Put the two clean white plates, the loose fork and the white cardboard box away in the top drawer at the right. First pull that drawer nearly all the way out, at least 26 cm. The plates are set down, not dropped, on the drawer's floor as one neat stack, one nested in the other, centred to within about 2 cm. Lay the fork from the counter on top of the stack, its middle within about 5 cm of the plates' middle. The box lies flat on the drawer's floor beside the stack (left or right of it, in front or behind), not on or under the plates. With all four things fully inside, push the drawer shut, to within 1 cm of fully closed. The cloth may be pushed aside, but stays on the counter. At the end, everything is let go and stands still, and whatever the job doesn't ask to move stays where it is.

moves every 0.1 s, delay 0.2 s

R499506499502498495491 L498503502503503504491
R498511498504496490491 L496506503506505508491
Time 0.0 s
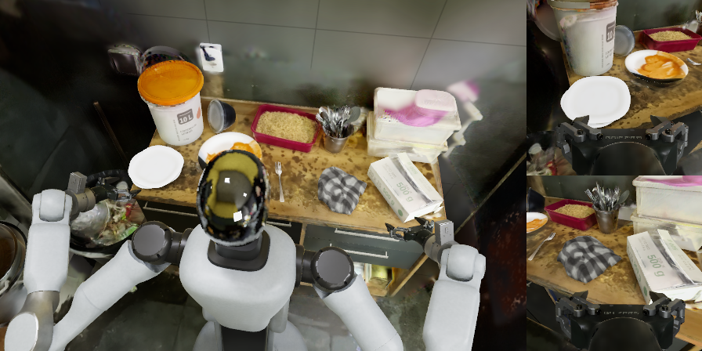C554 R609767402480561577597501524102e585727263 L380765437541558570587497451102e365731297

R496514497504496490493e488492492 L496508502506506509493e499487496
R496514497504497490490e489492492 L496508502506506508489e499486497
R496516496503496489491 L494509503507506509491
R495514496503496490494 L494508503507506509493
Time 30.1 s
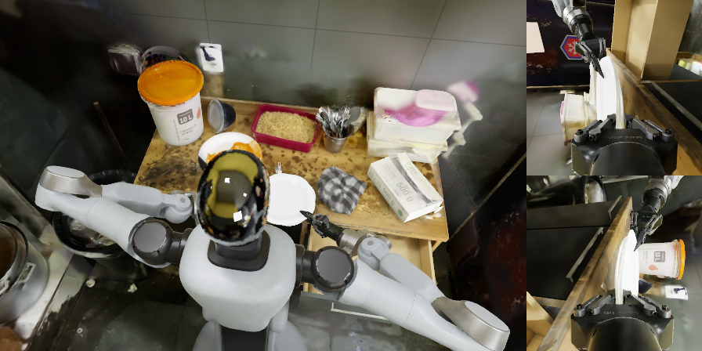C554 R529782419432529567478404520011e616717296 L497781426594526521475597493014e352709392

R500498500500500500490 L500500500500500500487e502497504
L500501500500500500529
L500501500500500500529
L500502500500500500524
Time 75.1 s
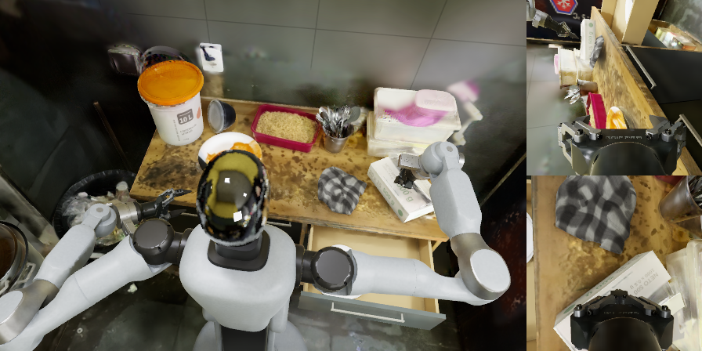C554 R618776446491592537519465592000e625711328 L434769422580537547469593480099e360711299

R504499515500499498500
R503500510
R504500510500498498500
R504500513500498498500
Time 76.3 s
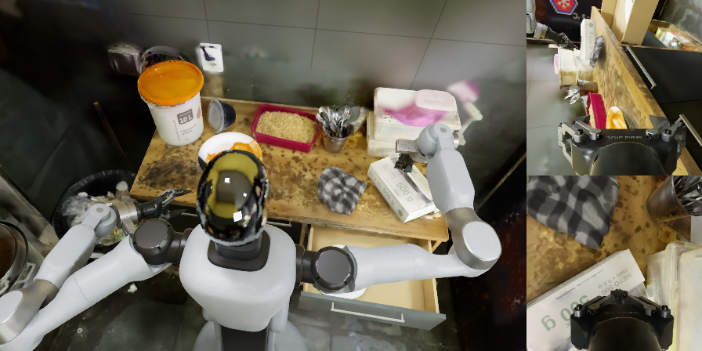C554 R622775463495593537510463593000e625707345 L434769422580537547469593480099e360711299

R503500515500498498500
R504500515500498498500
R505500515500498498500
R504500515
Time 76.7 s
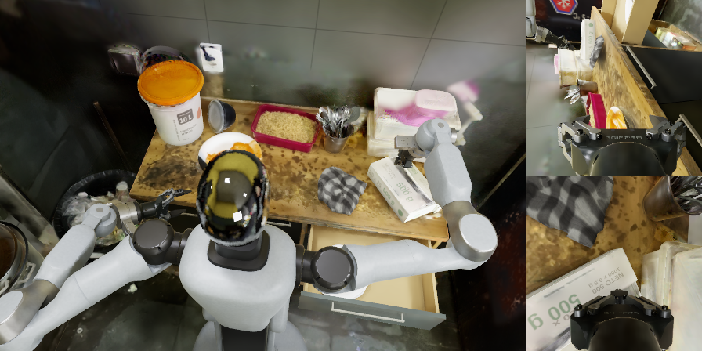C554 R623775467496593537507463593000e624706349 L434769422580537547469593480099e360711299

R504500515500499498500
R503500511
R502500510500498498500
R503500510
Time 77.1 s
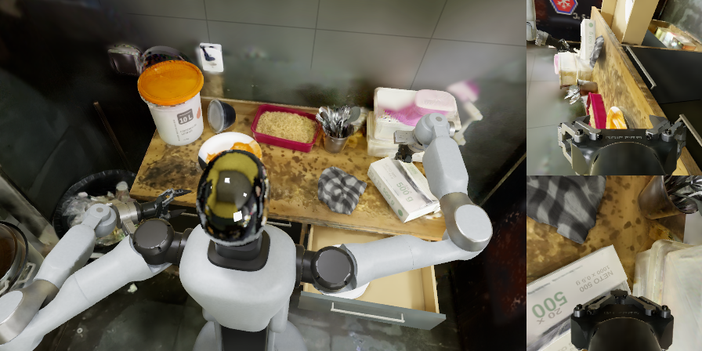C554 R624774472497593537504463593000e623705355 L434769422580537547469593480099e360711299

R503500510e497492509
R503500509501499499500e497492507
R504499508
R502499507500499499500
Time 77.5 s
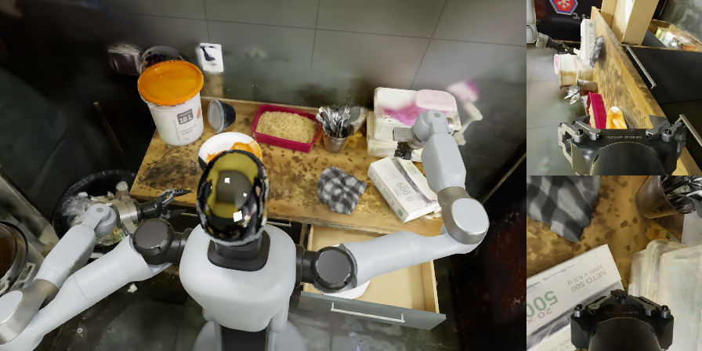C554 R624774476498593537502463593000e622704359 L434769422580537547469593480099e360711299

R502499507
R502499507500499499500
R502500505
R502501505
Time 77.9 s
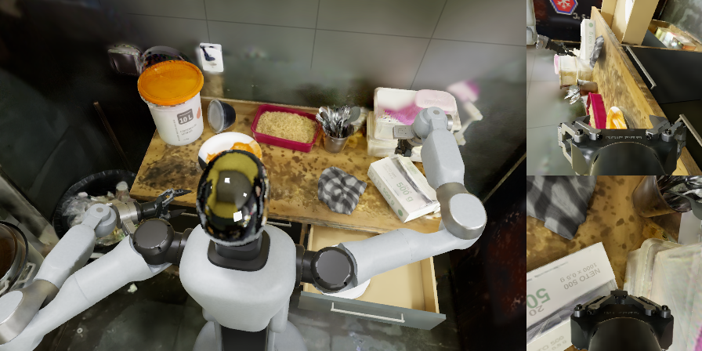C554 R625774479499593537500463593000e621703361 L434769422580537547469593480099e360711299

R502501505500499499500
R501500506
R501500506
R502500506500499499500
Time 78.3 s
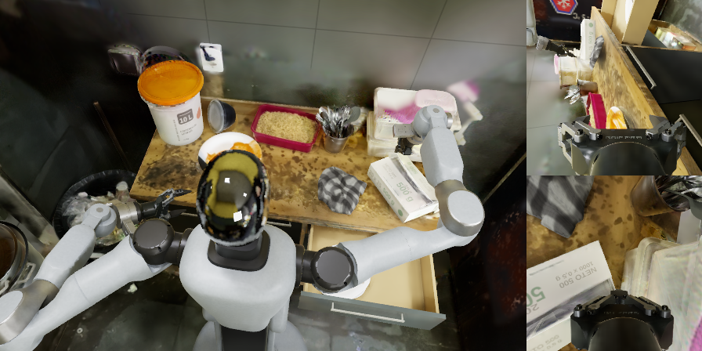C554 R626774481499593537499463593000e621703363 L434769422580537547469593480099e360711299

R502500505
R502500505
R502501506500499499500
R501501505
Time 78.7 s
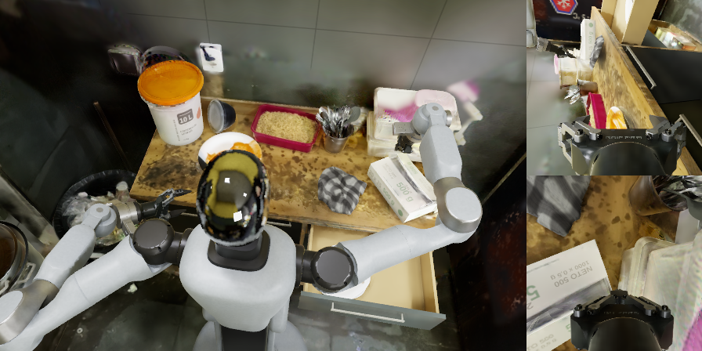C554 R626774483499593537498463593000e620702365 L434769422580537547469593480099e360711299

R501500502
R501500501
hold
hold
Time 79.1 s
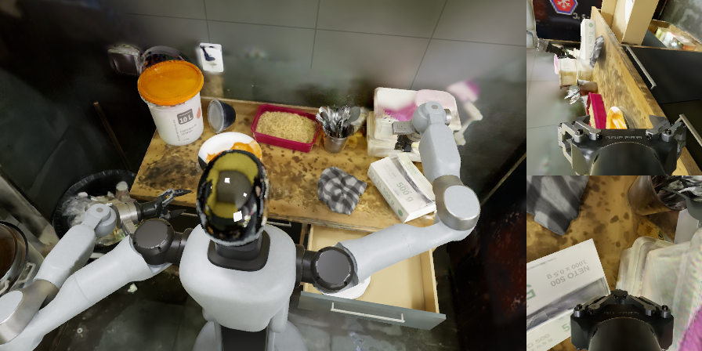C554 R626774484500593537497463593000e619702367 L434769422580537547469593480099e360711299

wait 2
R501505503
R502511506
R503515506
R503514506
R503513506
R502510504
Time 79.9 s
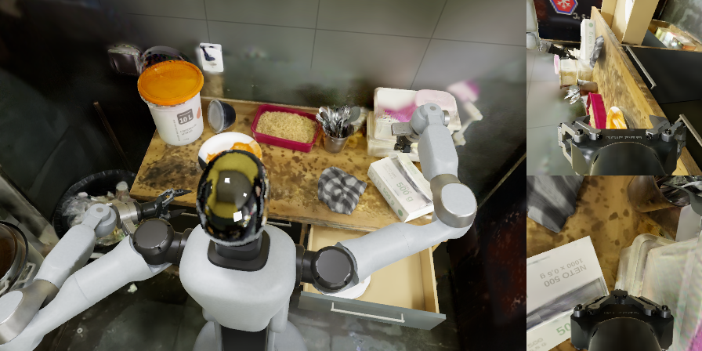C554 R627778486500593537497463593000e619703369 L434769422580537547469593480099e360711299

R501511502
R501513501
R500514500
R500515499
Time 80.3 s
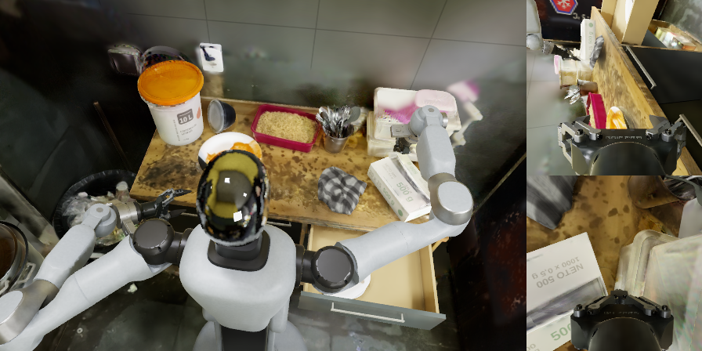C554 R628782488500593538497462593000e618705371 L434769422580537547469593480099e360711299

R500515500
R500514500
R503510495
R506507490
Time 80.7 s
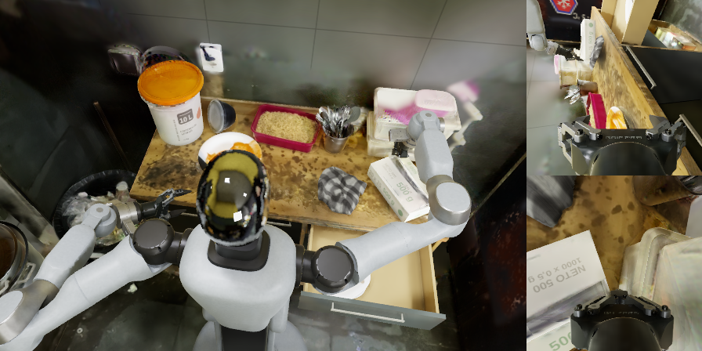C554 R628787488500593537497463593000e618706371 L434769422580537547469593480099e360711299

R507505490
R508504487
R509504484
R511505482
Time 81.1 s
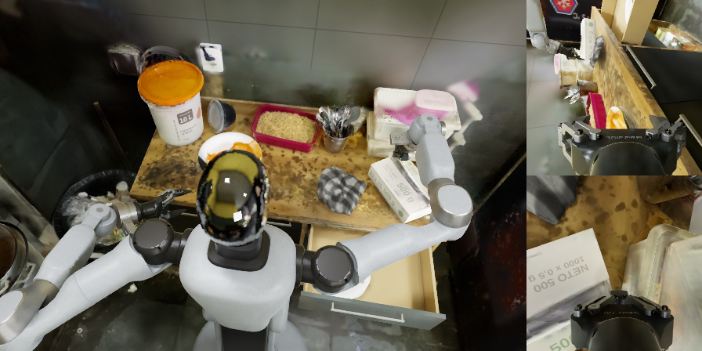C554 R629789486499592539497461592000e619707369 L434769422580537547469593480099e360711299

R511504482
R511504482
R511505482
R510504482
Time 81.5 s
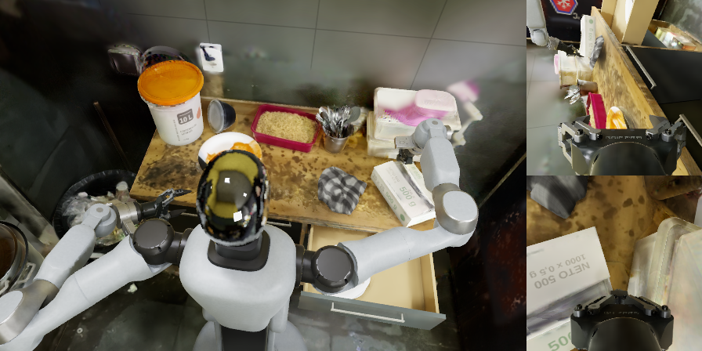C554 R632789482499592539497461592000e621707364 L434769422580537547469593480099e360711299

R510504482
R510504482
R510504482
R510504482
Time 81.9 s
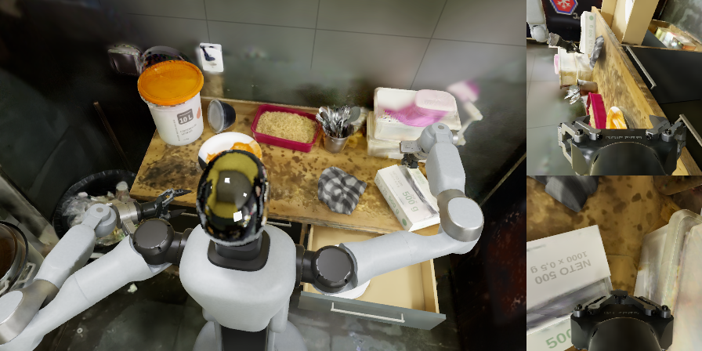C554 R636789476499592539497461592000e622707359 L434769422580537547469593480099e360711299

R511504482
R510504483
R510504483
R509504482
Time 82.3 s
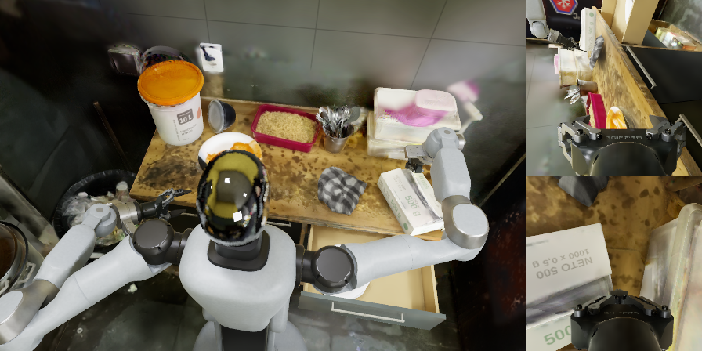C554 R639789472499592539497461592000e623708355 L434769422580537547469593480099e360711299

R510504482
R510504482
R510504482
R510504482
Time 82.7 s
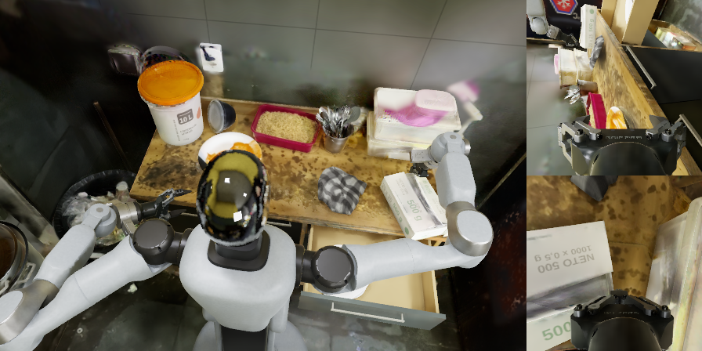C554 R642789467499592539497461592000e624708350 L434769422580537547469593480099e360711299

R509504484
R509504483
R509504482
R510504481
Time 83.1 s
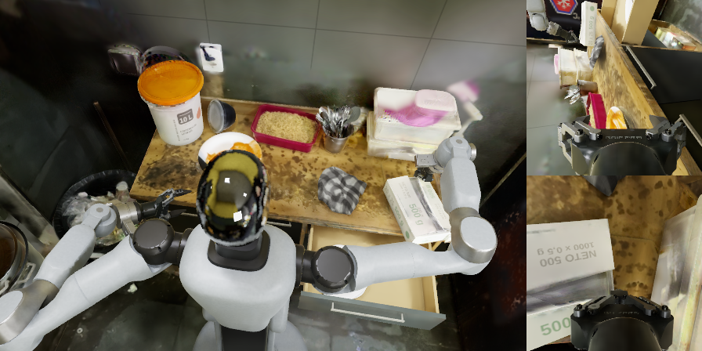C554 R645789462499592539497461592000e625708346 L434769422580537547469593480099e360711299

R510504482
R510504482
R510504482
R509504483
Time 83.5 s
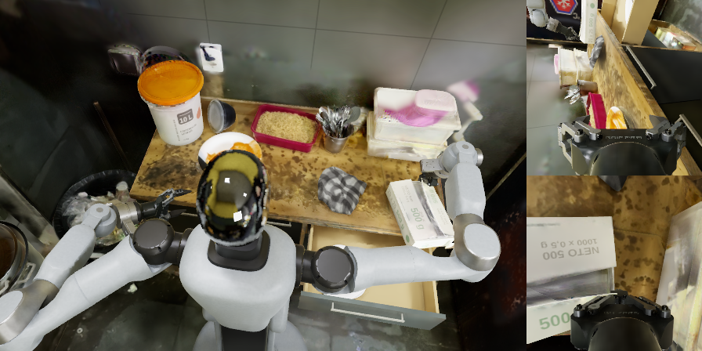C554 R648789457499592539497461592000e625709342 L434769422580537547469593480099e360711299

R506498488
R503492493
R501488497
R500485500
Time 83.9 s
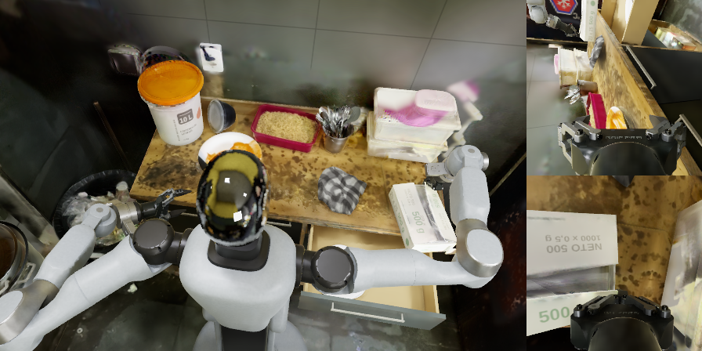C554 R651788453500593537497463593000e626709339 L434769422580537547469593480099e360711299

R499483500
R499483501
R500483501
R500484501
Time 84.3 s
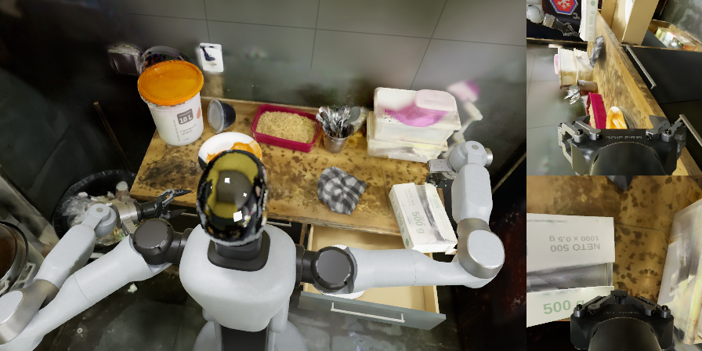C554 R651782452500593537497463593000e626708338 L434769422580537547469593480099e360711299

R500483501
R499484501
R499490501
R500496501
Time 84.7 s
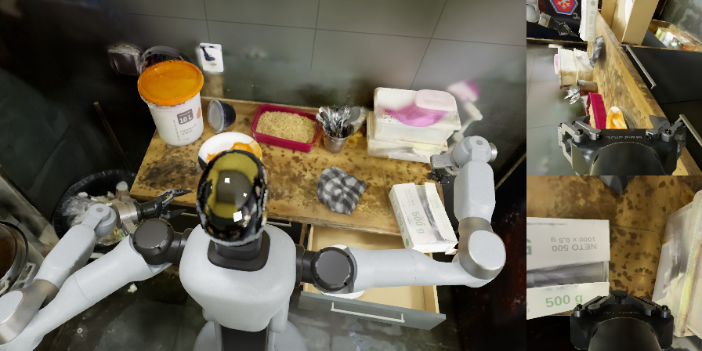C554 R651777452500593537497463593000e626708338 L434769422580537547469593480099e360711299

hold
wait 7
R499499494502500500514
R498499488504500500507
R499500485506500500505
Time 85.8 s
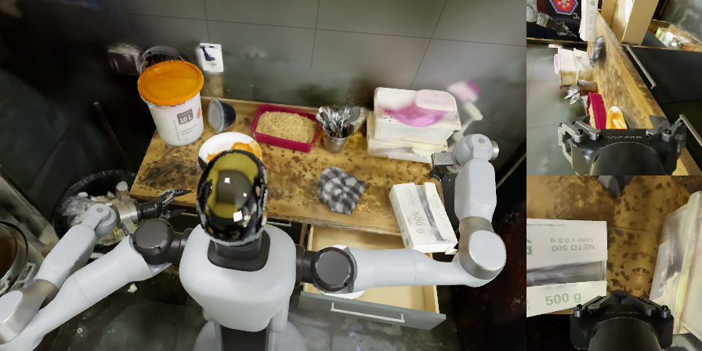C554 R651775452500593538497462592001e625708336 L434769422580537547469593480099e360711299

R498501485506500500500
R498500485505500500500
R498500485505499500500
R498499486505499500500
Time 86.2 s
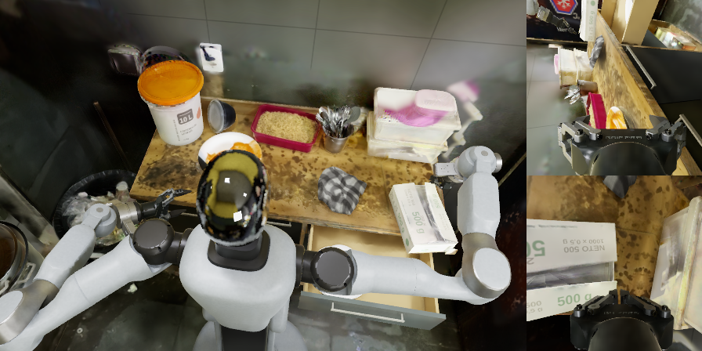C554 R651776445500589545497455589005e625711326 L434769422580537547469593480099e360711299

R498500485505500500500
R498500486505500500500
R498500485505500500500
R498500485505500500500
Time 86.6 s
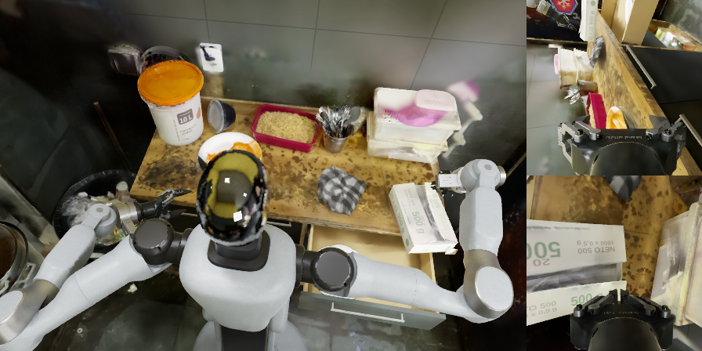C554 R650775440499586551497449586005e623714316 L434769422580537547469593480099e360711299

R498500485505499500500
R498500485505499500500
R498500486505500500500
R498500486505500501506
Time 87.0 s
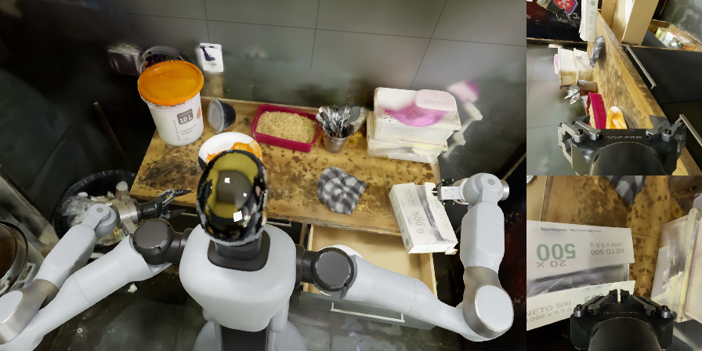C554 R650775434499582557496443582005e621717307 L434769422580537547469593480099e360711299

R497500485505500501506
R499501484505500500505
R498501485505500500500
R498501485505500500500
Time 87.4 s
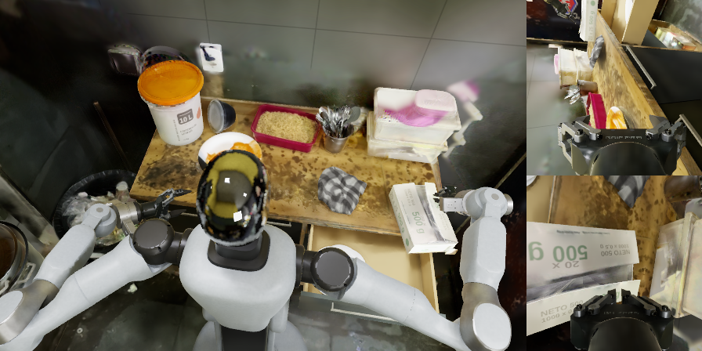C554 R649775429498578562496438578009e617719299 L434769422580537547469593480099e360711299

R497501485505499500500
R498501485505500500500
R498501485505500501500
R497501485505500501500
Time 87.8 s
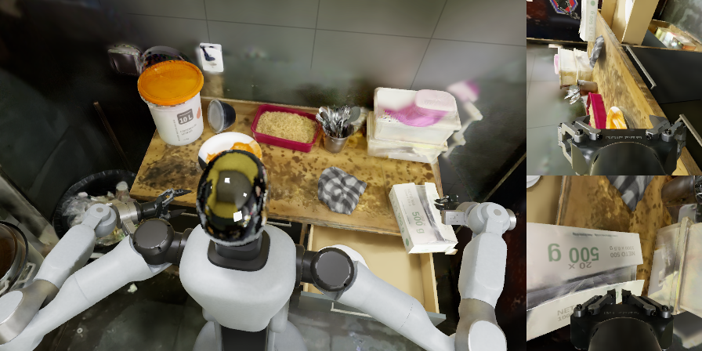C554 R649775424498574568496432573010e613722291 L434769422580537547469593480099e360711299

R499501485505500500500
R498501485505500500500
R498501484505500500500
R498501484505500500500
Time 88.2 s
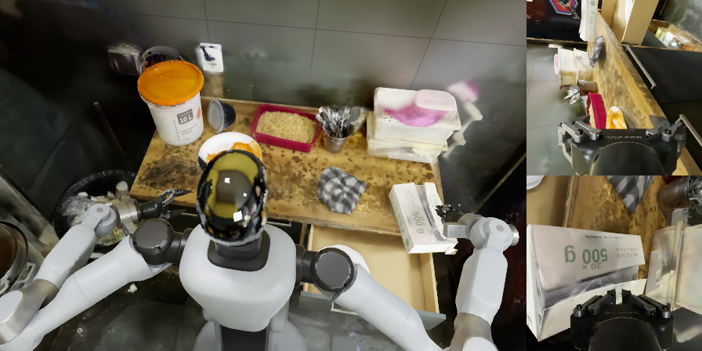C554 R648775418497568573496427568010e607725284 L434769422580537547469593480099e360711299

R498501485505500501500
R498501486505500501508
R498501486505500500508
R498501485505500500505e486500486
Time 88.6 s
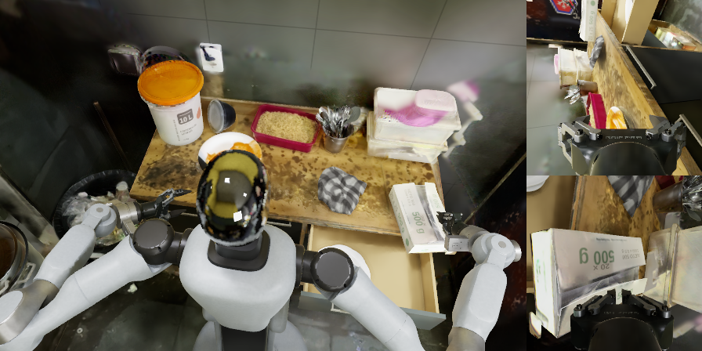C554 R648774412497563578496422563011e602728277 L434769422580537547469593480099e360711299

R498500485505500501500e486498487
R498502483504500501500
R499501484504500500500
R499502485504500500500
